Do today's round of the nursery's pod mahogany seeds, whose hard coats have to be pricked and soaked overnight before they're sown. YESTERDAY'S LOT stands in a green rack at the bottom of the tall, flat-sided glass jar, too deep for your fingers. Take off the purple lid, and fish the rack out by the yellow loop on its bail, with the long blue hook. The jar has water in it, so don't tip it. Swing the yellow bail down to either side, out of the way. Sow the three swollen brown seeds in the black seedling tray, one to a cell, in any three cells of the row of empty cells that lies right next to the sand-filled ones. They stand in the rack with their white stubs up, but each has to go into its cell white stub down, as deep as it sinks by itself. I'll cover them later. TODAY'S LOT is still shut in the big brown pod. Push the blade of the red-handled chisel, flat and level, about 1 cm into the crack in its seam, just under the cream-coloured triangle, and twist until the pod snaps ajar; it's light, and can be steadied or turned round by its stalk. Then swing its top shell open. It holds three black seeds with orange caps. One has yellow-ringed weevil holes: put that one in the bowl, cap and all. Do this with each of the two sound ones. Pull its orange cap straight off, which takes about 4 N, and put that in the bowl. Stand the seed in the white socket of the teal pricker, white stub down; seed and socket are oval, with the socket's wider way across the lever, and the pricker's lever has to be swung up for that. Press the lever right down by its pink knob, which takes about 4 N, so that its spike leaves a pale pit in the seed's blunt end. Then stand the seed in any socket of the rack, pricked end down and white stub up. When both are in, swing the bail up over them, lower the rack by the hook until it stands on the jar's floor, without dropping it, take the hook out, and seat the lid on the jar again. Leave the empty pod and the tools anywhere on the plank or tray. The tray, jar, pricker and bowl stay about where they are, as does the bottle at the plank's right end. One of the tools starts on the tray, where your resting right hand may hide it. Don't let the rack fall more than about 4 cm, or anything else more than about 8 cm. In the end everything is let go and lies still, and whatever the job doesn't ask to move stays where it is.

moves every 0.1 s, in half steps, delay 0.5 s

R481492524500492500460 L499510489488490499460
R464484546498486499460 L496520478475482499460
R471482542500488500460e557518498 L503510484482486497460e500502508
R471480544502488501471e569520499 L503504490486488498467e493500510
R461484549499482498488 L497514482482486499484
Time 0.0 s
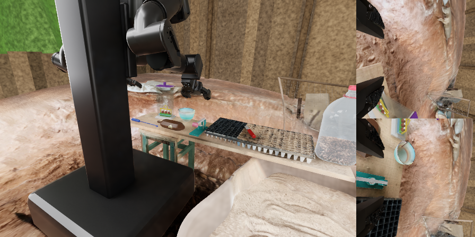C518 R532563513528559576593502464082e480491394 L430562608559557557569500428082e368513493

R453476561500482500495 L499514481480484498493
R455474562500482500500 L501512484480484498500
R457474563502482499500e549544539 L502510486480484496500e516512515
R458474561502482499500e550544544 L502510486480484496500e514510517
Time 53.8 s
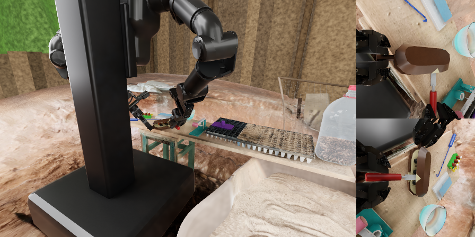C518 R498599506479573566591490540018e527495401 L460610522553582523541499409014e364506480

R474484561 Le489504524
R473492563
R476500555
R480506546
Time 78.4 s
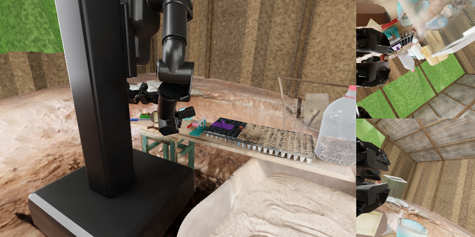C518 R493564529500471596529592528028e496514417 L483567544594495467479414454018e374518520

L515490492489498495490
L510492493491498495490
L512490493493496494490
L513492491492498493490
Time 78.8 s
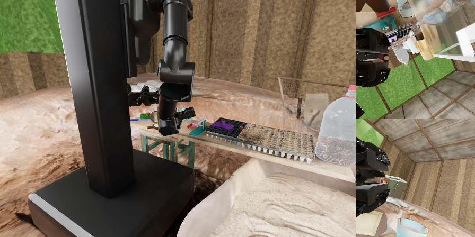C518 R493564528501471596529592528028e497515417 L486565541594486470475411463018e377520517

L511494491491498495490
Re518502503 L507494496495498496490
Re516502503 L504496501
R496500501 Le493498508
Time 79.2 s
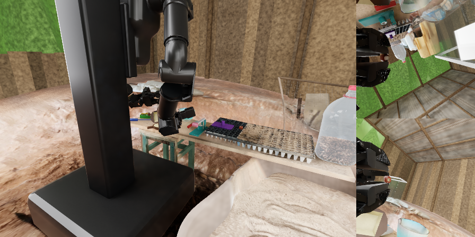C518 R493564529500471596529592528028e498515417 L489563539594481472473409468018e379521516

Le493498508
hold
hold
hold
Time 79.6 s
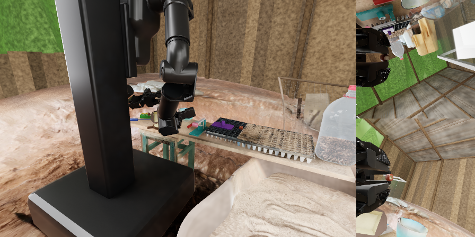C518 R493564528501471596529592528028e499515417 L491563538594478474471409472018e381521515

hold
hold
hold
hold
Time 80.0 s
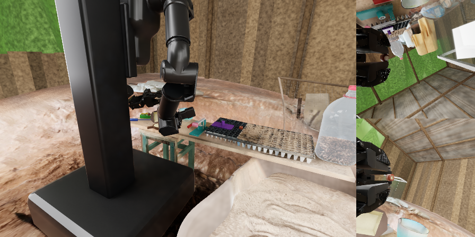C518 R493564528501471596529592528028e500515418 L491562538594477475470409472018e380521515

hold
R502496515500498500500
R504492528500496500500
R503486534
R497486530
R495492517
R496496507
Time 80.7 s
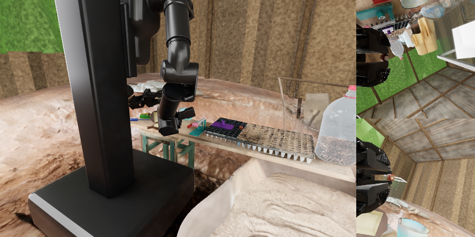C518 R493564529500471596529592528028e501515418 L491562538594477474470409472018e380521515

R498498501500498500472
R498498501500500500472
R498498501500500500481
R498498501500500500483 Le491496510
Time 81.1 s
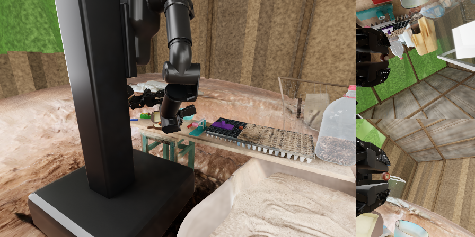C518 R494563534499471596529592528028e502516420 L491562538594477474470409472018e380521515

R498498501500500500483 L501500498499500502515e491496510
R500500500502500501483e512502503 L501500498499500502515
Re513502504 L501500498500500500512
L501500498500500500506
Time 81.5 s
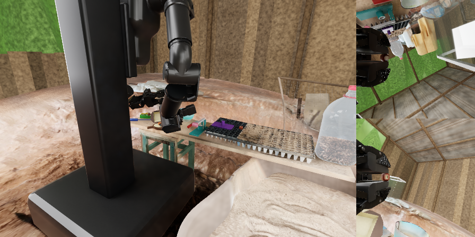C518 R494562535499471596529592528018e502516420 L491562538594477475470409472018e380521516

R525508484488500492490 L473508509504502501500
R549516468477502485490 L446516520509502505500
R542510470485502487490 L455518520507500504500
R537506471486500490490 L469516520514502508500
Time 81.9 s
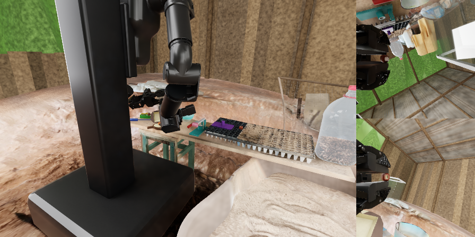C518 R493562535499470595528591529018e504516419 L491562538594477475471409472030e379520517

R549512466479500486490 L475520522523506513500
R549512466481502486490 L476516524522504510500
R542508469483502487490e528468468 L478514525522504510500
R548514462480502484490 L476518526526506512500
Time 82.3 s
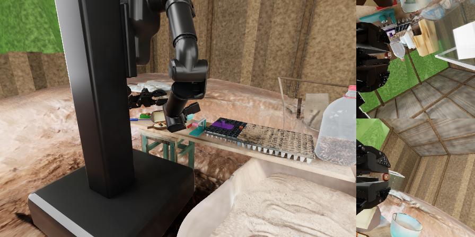C518 R500565531497481598536592519018e510512414 L484564541594480473472409469031e376519519

R549514466483502487490 L478514525522506510500
R546510470483502487490 L478514525522504510500
R552514465478502483490 L476516526528506512500
R547512468481502486490 L477514522522506510500
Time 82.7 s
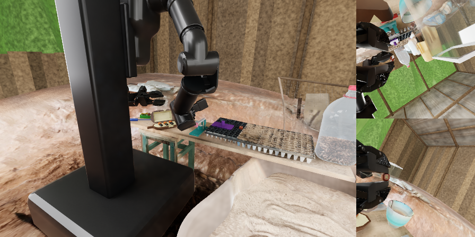C518 R508567525496495600545589506018e517506408 L480568544594492468478413457031e372517522

R544510469482500489490 L479514523522504510500
R550514462479500486490 L476518526526506512500
R547510468481502486490 L477514522522506510500
R544510471481502486490 L479514523522504510500
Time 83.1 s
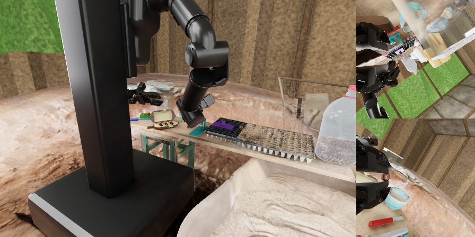C518 R517570519497508600554584494018e523500403 L475571548593504464482418445031e368515525

R553514467479502486490 L476516526526506512500
R550510473483502487490e524468495 L477514521520506510500
R548510472483502487490e524466495 L477514522522504510500
R556516466477502485490 L476518526526506512500
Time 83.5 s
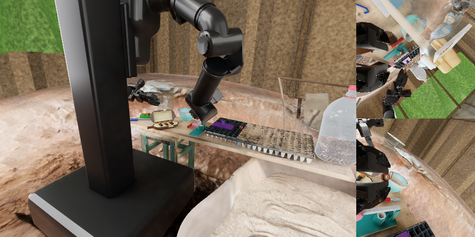C518 R529573512500525597563575481018e532490400 L470576554591519462486428432031e364512529

R549512475481500486490 L477514521520506510500
R546510478482500489490 L479514521520504510500
R554516470477502485490 L476516524526506512500
R551512475481502486490 L478514519522506510500
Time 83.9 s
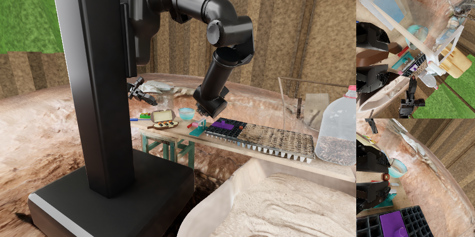C518 R537576507504536593570566471018e538484399 L466578558588530463489438423031e361509531

R546510476482500489490 L478514519522506510500
R556516470477502485490 L475518522526506512500
R550512477481502486490e523476513 L478514519520506510500
R546512476482502489490e521478512 L479516517520506510500
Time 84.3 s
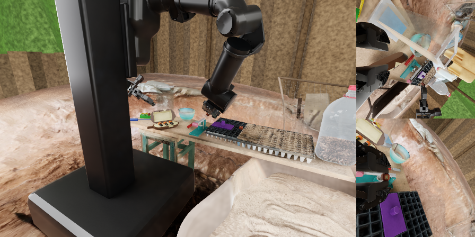C518 R548579501509549586576552462018e545477400 L461582563583543466491450414031e358507533

R559516469477502485490 L474518524526506512500e488490499
R552512478481502486490 L478514519520506510500
R546512478482502489490 L480512517518504509500
R548516472481502488490 L479514521520506510500
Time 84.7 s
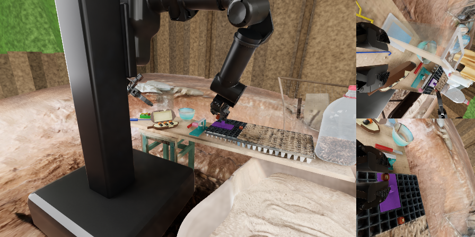C518 R560581496517561578582536454018e552470404 L456586568578556471490466406031e355503535

R548512478482500489490 L479514517518506509500
R532508482490502493490 L487508509513504506500
R525508484492502493490 L490506507512504503500
R523510484491502495490 L490508507511504505500
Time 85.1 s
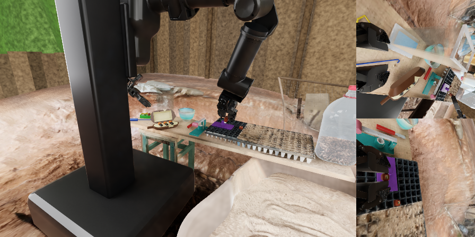C518 R569584492524568569584522450018e556466407 L452589572573565478489478403031e354502535

R525506486491502495490 L490508507509502505500
R524504490493502496490 L493506504507502504500
R519504491495502496490 L491504502507502504500
R517504490495502496490 L493504504508502502500
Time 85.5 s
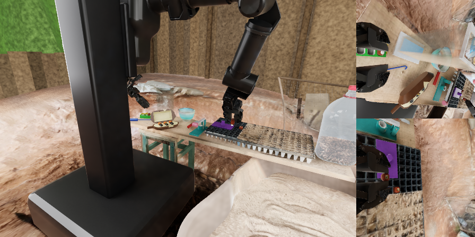C518 R577586488530573561585510448019e560463411 L448591576568572484487490401031e352500536

R519504493495502496490 L493506504506502502500
R519504493495502496490 L493506504505502504500
R516502494 L493504502
R509500496
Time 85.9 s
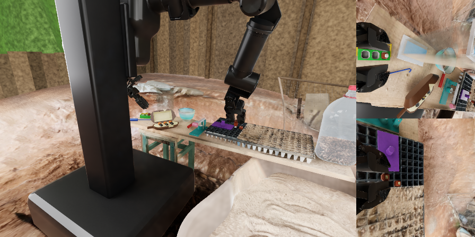C518 R580587486532575558585504447019e561462412 L447593578566574487486495401031e351499536

R506500500
R504500499
R503500497
R503502497
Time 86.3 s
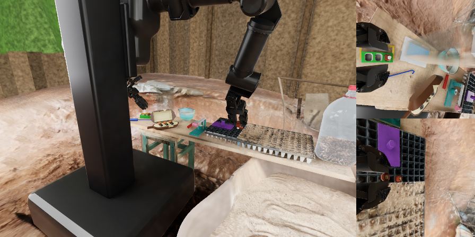C518 R583588485534576555585500447019e561462412 L445594579564576490485499401031e351499536

hold
hold
hold
hold
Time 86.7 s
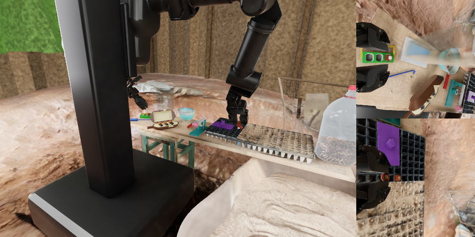C518 R584588485535576555585500447019e561462413 L445594579564576490485500401031e351498536

hold
hold
R500516500 L511518499
R502532501 L520538497
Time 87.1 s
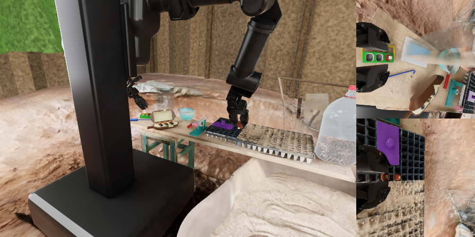C518 R584588484535576554584500446019e561462412 L445594579564577490485500401031e351499536

R502534501 L520540495
R505528504 L517534499
R503528503 L515530500
R502530501 L515530498
R504516501500500500514 L509518498
R502504501500500500511 L504506501
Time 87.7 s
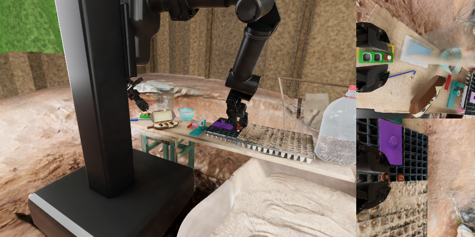C518 R584592484534577554584500446018e557467409 L447598578564576490485499401031e354501536

R502500501500498500508 L499500502502500501469
L499500502502500501469
R492474498 L500502500500500500477
R485446496504500501500 L498502499500500500483
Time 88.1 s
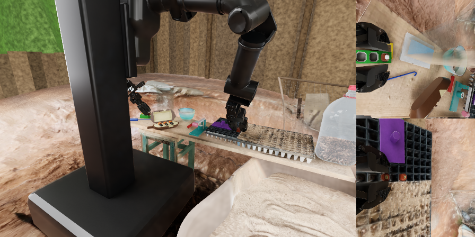C518 R584598484534577554584500446019e553474407 L450604578564576490485499401031e358505536

R457452513514498510505 L498484499500500500483
R436474521522498519505 L498468499500500500483
R445486517518498516500 L501468502
R451486519519500514500 L505462497496500499490
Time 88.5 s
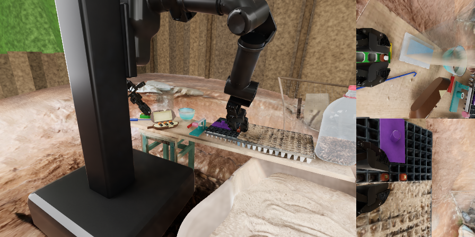C518 R584597484534577554584500446027e553474407 L451604578564576490485500401018e358505536

R442484529522500517500e467522472 L507452490493498496490
R445488524520500516500e466522474 L509454492493498496490
R450486523521500514500 L515468484485498494490
R444482530525498515500 L526472474477496487490
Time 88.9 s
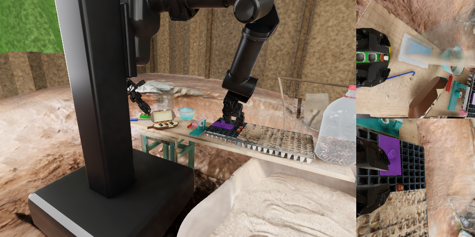C518 R576589487528573563584512448031e556467407 L450601578564576490485500401018e356504536

R449486525521500514500 L525480480479494488490
R451486525521500514500 L524482482480494490490
R444482530524500517500 L528478477477494487490
R452486524519500514500 L525480480479494488490
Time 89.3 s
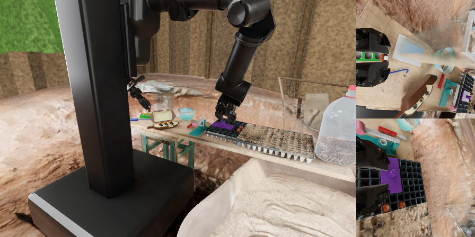C518 R564585493519564574582531452032e549472402 L452592576566574485486493401018e354502536

R451486525521500514500 L524482482478494490490
R445482532524498517500 L528480477477494487490
R450488523520500516500 L526482481481494488490
R454488524521500514500e454536493 L525482480478494490490
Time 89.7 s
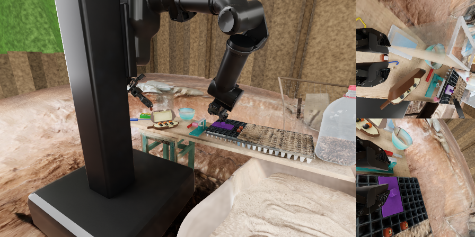C518 R552582499512552584577548459032e543477399 L457588570573565476488478403018e356503535

R444484530522500517500e445542497 L526480476474494488490
R451486525519500514500 L525482480480494490490
R453484526521500514500 L525482480481494488490e520520483
R444486528524500517500 L528478477475494486490e522522481
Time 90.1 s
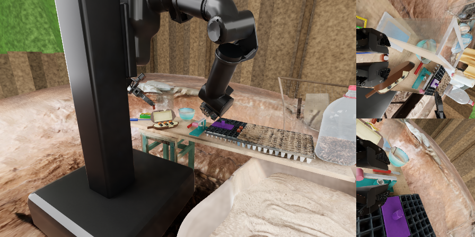C518 R543579504506542591572561467032e536483398 L461585566578556471490466407018e358506534

R451488525521500514500 L523484479478494490490
R451488525519500514500 L523484479478494490490
R446484530524500517500 L528480477475494486490
R449486525520500516500 L525482480478496490490
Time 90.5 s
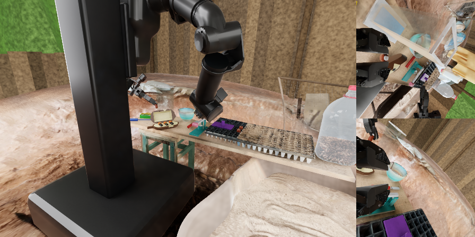C518 R532576509502528596565573478032e527490397 L466581562583545466490452413018e360508532

R451490525519500514500 L525482480480494490490
R444486528524498517500 L528478477477494487490
R449488527520498516500 L524482476479494488490
R451490525519500514500 L523484478478494490490
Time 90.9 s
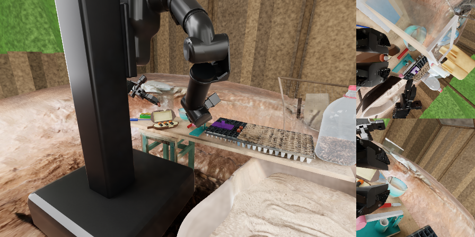C518 R521572515499512599556582491032e519498400 L471578557587532463489439422018e364512529

R444484528522500517500e446534536 L526480474474494488490
R447488526520498516500 L521484479478496490490
R451488525521500514500 L523482478477494487490
R451488525521500514500 L526480474473494486490
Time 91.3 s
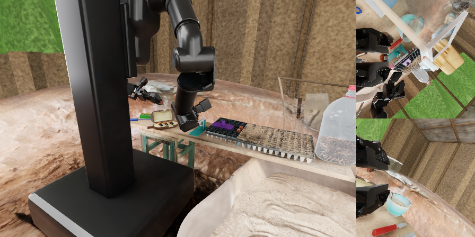C518 R510569520498495600546589505032e510505405 L476574552591519462486429431018e368514526

R454490522515498513500 L524484476478496490490
R483500510507500506500 L521484477480496490490
R497502503 L523480478478494490490
Re513502504 L523484478478494490490
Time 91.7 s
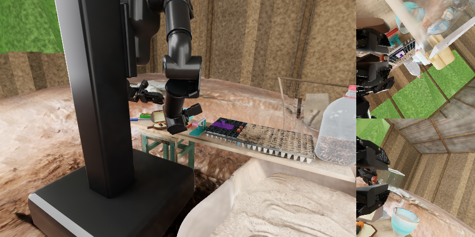C518 R499565526500478597535591521032e501511412 L481570548593504464482419444018e372517523

Re518502501 L512492487487496494490
L509494490489498495490
L511492491489498495490
L513490489489498495490
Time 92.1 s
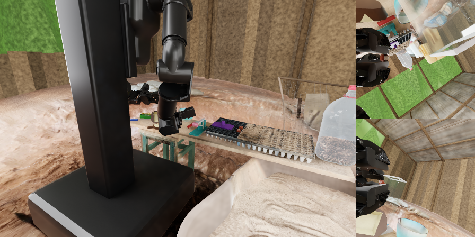C518 R493564529501471596529592528032e497515417 L486566543594491468477413457018e376519520

L511490491491498495490
L509492490489498495490
Re516500501 L510492488489498495490
Re518500501 L510494488491498495490
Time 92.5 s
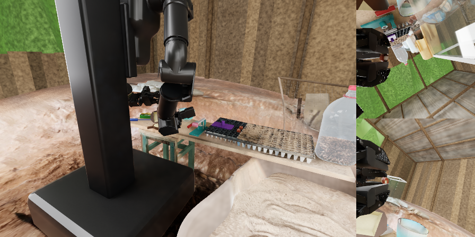C518 R493564529501471596529591528032e498515417 L488564540594484471474410465018e378520517

L506496493495498496490
hold
Le494498505
Le494498507
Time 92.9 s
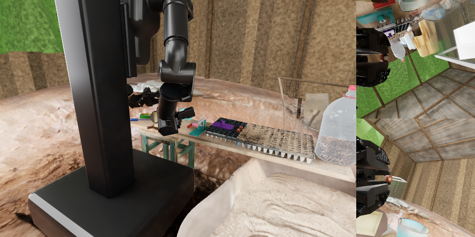C518 R493564529501471596529592528032e498515417 L490563539594480473472409470018e380521516

hold
hold
hold
hold
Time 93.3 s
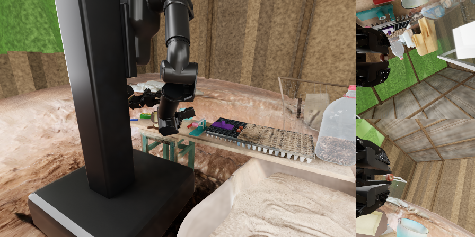C518 R493564529501471596529592528032e500515418 L491562537594477475470409472018e381521515

hold
hold
hold
R501496513500498500500
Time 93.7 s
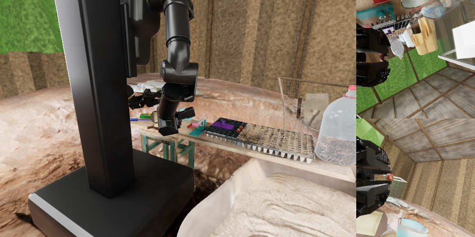C518 R493564529501471596529592528032e500515418 L491562537594477474470409472018e380521515

R503492526
R502488530
R498488529
R495492517
R496494507
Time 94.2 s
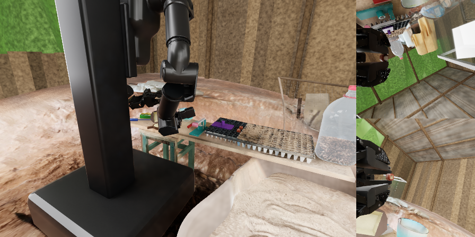C518 R493564529501471596529592527032e500515418 L491562538594477474470409472018e380521515

R496498501500498500468
R496498501500498500468
R498498501502498501477 Le491496510
R498500499502500501483 Le491496510
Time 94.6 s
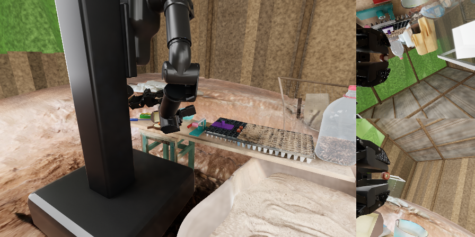C518 R494563534500471596529592527032e501516419 L491562538594477475470409472018e380521515

R498500499500500500483 L499500498500500500515
R498500499499500502483e514500502 L500500500500500500515
Re516500503 L501498498500500500513
L501498498500500500506
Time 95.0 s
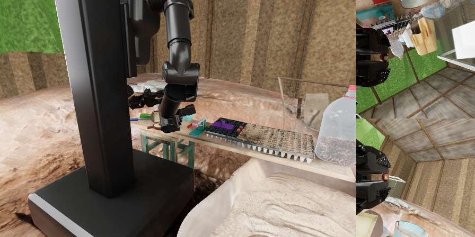C518 R494562534500471596529591528018e502516420 L491562538594477475470409472018e380521515

R525506484490500491490 L477506506
R549516466478502483490 L452512513
R542510470484502489490 L461512512
R536506471486500490490 L484506506
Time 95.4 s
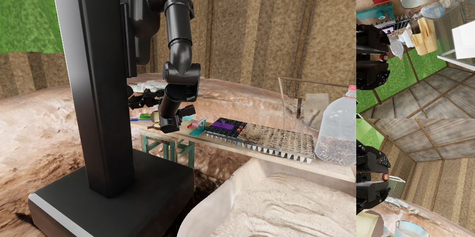C518 R493563534500471596528592528018e503516419 L491562538594477475470409472028e379521517

R546512463479502486490
R548514464479502486490
R541510466481502488490
R550512462477502485490e537458465
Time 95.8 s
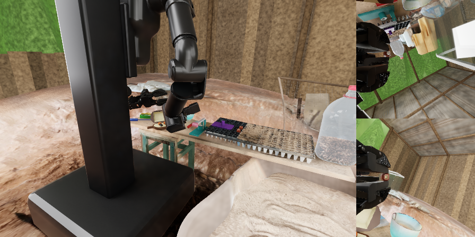C518 R499564531498479598535591520018e508513415 L486563539594477474470409472031e377520517

R545512465481502486490
R545510465482502489490
R549514460477500485490
R545510465481500486490
